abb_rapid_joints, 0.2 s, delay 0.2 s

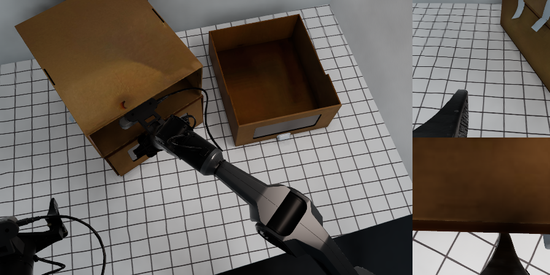R joints 41 133 -129 -6 62 18, 455 54 115, 40 19 -89, 41 -91 -1, 49. L joints 0 50 -43 -1 28 1, 288 316 271, 86 6 -51, 6 -100 -2, 100. Camera 85 11 968, 37 -8 -92, -22 -98 0
T_ROB_R: MoveAbsJ [40.7,133.3,-129.2,-6.2,62.1,18.3], vmax, fine, tool0;
T_ROB_R: g_MoveTo 49.3;
T_ROB_L: MoveAbsJ [0.2,50.2,-42.7,-1.1,28.0,0.9], vmax, fine, tool0;
T_ROB_L: g_MoveTo 99.8;

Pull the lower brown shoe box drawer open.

T_ROB_R: MoveAbsJ [40.7,132.3,-128.8,-6.7,61.5,16.6], vmax, fine, tool0;
T_ROB_R: g_MoveTo 0.0;
T_ROB_L: g_MoveTo 99.6;
